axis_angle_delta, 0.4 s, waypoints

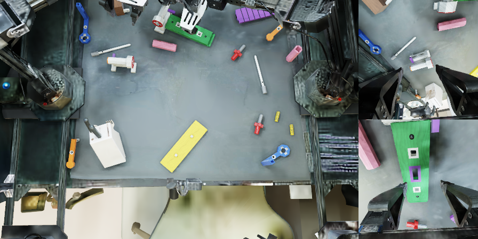R 242 -24 44, 2 3 -100, 91 -42 1, 63. L 192 204 183, -16 8 -98, -41 -91 0, 62. Camera -291 28 1039, 18 1 -98, -1 -100 -1

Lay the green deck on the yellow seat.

right position: 0.4 0.8 0.9; rotation: 0.91 -0.42 0.03 2.3
left position: 0.0 0.0 0.0
